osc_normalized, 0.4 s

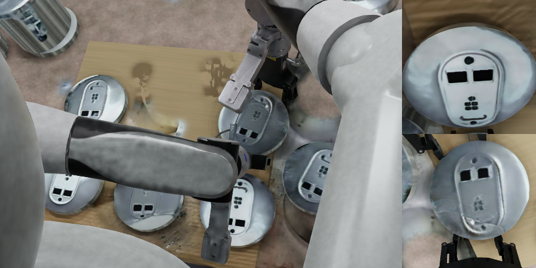R 496 -114 25, -12 6 -99, 43 90 0, 57. L 357 -78 21, 41 -3 -91, 9 100 1, 51. Camera 31 -196 869, 39 22 -89, 15 -97 -18

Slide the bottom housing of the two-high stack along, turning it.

[-0.013, 0.021, -0.021, 0.005, 0.000, 0.131, -0.58, -0.043, -0.035, -0.027, 0.006, 0.006, 0.133, -0.41]
